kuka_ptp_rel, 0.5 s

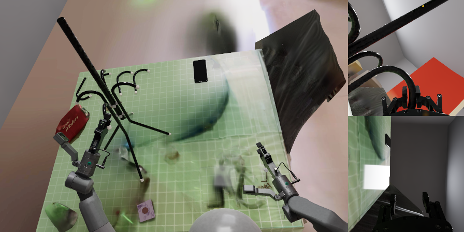R joints 16 61 -56 -114 -37 31 -15, 492 -151 163, 94 34 -5, 2 10 100, 49. L joints -20 32 -24 -87 -113 50 -9, 529 392 443, 77 -46 44, -55 -14 82, 14. Camera -4 1 1206, 55 16 -82, 1 -98 -18

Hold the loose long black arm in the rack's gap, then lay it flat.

R: PTP_REL {A1 0.01, A2 0.04, A3 -0.01, A4 0.00, A5 0.06, A6 -0.08, A7 0.05}
R: GRIP(49.5)
L: PTP_REL {A1 -5.67, A2 2.52, A3 6.16, A4 9.10, A5 4.27, A6 -1.37, A7 -6.99}
L: GRIP(0.0)
